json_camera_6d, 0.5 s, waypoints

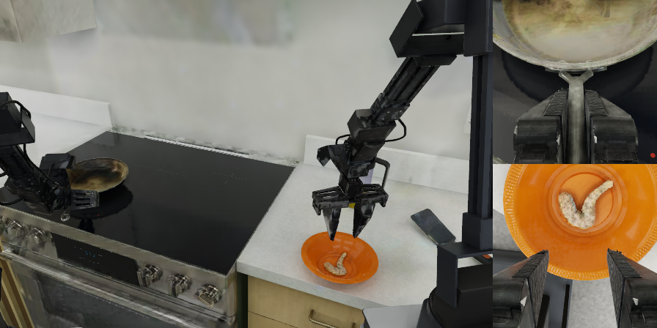R 206 148 809, -2 84 55, 98 -9 17, 47. L -454 103 1050, -6 6 100, 100 -3 6, 13. Camera 627, 0 -88 -48
{"right": {"position": [0.206, 0.148, 0.809], "rotation": [-0.189, -0.542, 0.819, 0.982, -0.091, 0.166], "gripper": 0.047}, "left": {"position": [-0.454, 0.103, 1.050], "rotation": [-0.036, -0.998, 0.057, 0.998, -0.033, 0.061], "gripper": 0.013}}

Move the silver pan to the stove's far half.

{"right": {"position": [0.206, 0.148, 0.809], "rotation": [-0.188, -0.542, 0.819, 0.982, -0.090, 0.166], "gripper": 0.047}, "left": {"position": [-0.457, 0.103, 1.055], "rotation": [-0.030, -0.998, 0.051, 0.998, -0.026, 0.064], "gripper": 0.000}}
